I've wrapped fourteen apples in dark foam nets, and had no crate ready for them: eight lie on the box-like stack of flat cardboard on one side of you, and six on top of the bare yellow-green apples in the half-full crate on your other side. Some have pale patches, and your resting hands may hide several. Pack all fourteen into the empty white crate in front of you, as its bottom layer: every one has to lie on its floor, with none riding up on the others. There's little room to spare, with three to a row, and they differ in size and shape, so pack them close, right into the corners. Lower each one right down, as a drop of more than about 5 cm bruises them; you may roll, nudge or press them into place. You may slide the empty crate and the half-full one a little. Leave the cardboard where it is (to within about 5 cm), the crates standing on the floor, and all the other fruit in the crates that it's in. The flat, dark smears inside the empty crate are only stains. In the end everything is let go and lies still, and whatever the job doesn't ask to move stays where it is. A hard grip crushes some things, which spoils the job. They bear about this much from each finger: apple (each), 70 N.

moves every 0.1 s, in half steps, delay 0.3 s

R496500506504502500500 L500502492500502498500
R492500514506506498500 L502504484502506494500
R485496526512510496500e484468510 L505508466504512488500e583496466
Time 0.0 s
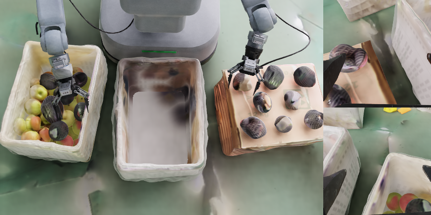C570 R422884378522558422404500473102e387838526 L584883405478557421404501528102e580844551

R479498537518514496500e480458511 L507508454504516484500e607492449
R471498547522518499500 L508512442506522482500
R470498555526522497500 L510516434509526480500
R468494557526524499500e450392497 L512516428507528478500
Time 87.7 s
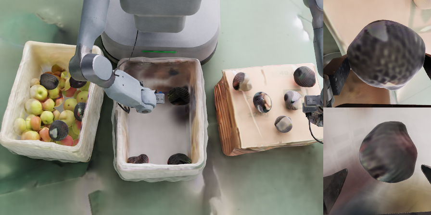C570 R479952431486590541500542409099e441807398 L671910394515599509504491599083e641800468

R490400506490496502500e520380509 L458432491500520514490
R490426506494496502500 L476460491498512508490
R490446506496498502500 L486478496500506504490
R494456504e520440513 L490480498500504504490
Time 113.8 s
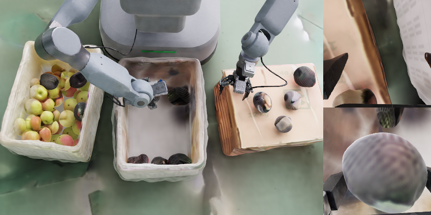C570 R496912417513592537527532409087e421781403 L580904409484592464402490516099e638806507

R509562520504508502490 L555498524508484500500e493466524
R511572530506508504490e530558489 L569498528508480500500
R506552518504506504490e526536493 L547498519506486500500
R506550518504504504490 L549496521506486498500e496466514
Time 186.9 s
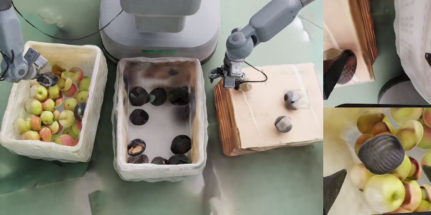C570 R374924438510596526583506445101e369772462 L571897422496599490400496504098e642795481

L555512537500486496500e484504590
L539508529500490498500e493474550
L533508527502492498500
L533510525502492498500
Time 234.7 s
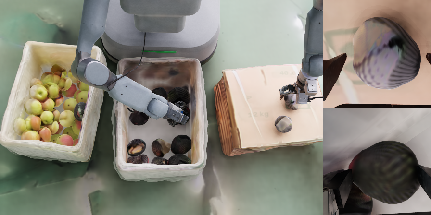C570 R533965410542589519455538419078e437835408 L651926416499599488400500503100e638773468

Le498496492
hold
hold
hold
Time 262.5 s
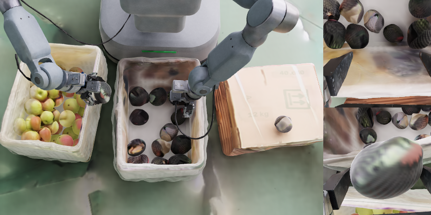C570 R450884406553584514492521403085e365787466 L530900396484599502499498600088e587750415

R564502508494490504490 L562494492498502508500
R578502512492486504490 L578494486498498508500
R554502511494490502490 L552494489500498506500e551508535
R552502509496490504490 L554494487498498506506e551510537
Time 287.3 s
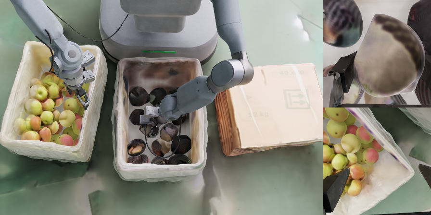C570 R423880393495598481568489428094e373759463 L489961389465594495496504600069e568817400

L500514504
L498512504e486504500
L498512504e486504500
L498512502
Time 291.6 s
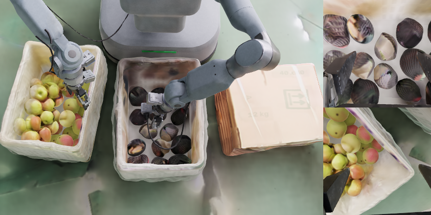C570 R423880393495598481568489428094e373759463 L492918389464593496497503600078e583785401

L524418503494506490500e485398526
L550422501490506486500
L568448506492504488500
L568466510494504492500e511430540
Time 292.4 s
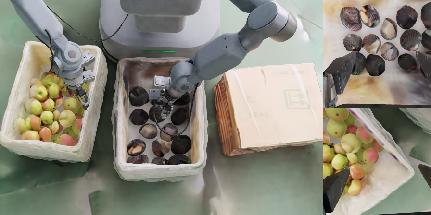C570 R423880393495598481568489428094e373759463 L505891389474596491502510599078e587755412

L574482508496502492500e511450542
L550486507496502494500e491452532
L554486507494502492500
L564484510494502490500
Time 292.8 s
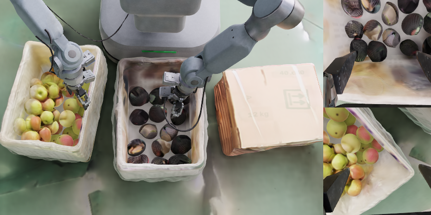C570 R423880393495598481568489428094e373759463 L517888390478597488504513599078e590748418

L570480510494502490500
L550484509496502494500
L542488509498502494500e499472530
L540488509498502494500e493470528
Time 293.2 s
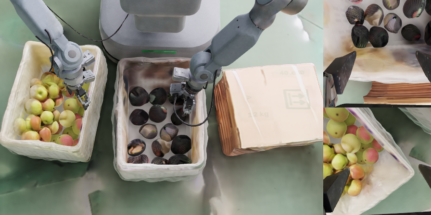C570 R423880393495598481568489428094e373759463 L530884391485598484506517598078e591739426

L538488505496502494500
L530492507
L522494507498500498500
L518494504e492486512
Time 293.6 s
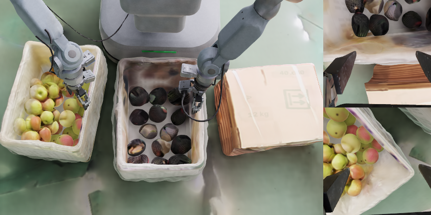C570 R423880393495598481568489428094e373759463 L537882392488598483508518598078e592735431

L514494502e488484510
L514496502498500496500
L512496504
L512496504
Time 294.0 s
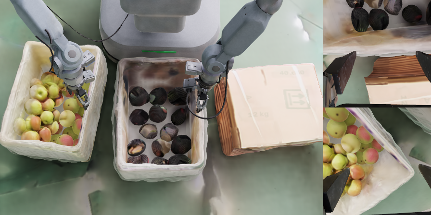C570 R423880393495598481568489428094e373759463 L541881393489598482509519598078e593733434

L512496502
L510496502500502498500
L504498502
hold
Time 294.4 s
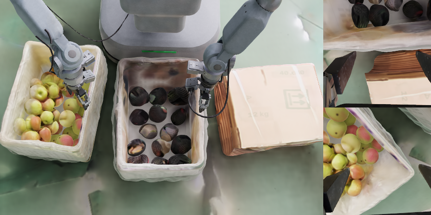C570 R423880393495598481568489428094e373759463 L544881393491598481509520598078e592731436

hold
hold
hold
hold
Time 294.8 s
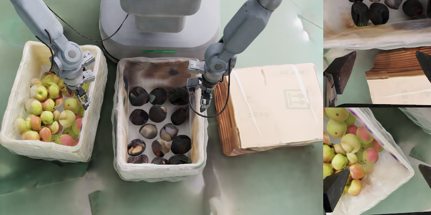C570 R423880393495598481568489428094e373759463 L545880393491598481510520598078e592731436

hold
hold
hold
hold
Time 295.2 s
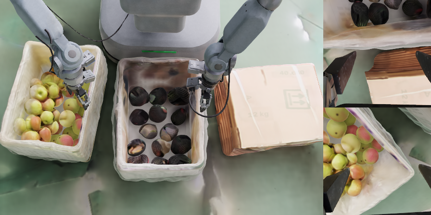C570 R423880393495598481568489428094e373759463 L545880394491598481510520598078e592731436

hold
hold
hold
hold
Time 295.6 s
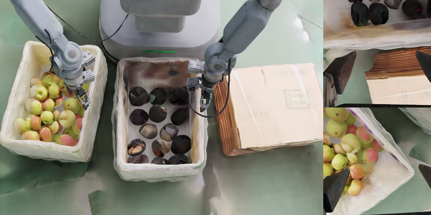C570 R423880393495598481568489428094e373759463 L545880394491598481510520598078e592731436

hold
hold
hold
hold
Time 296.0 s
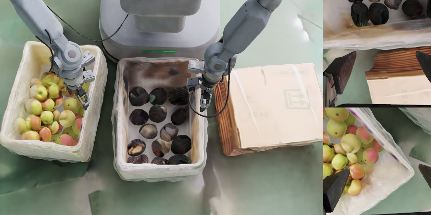C570 R423880393495598481568489428094e373759463 L545880394491598481510520598078e592731436

done
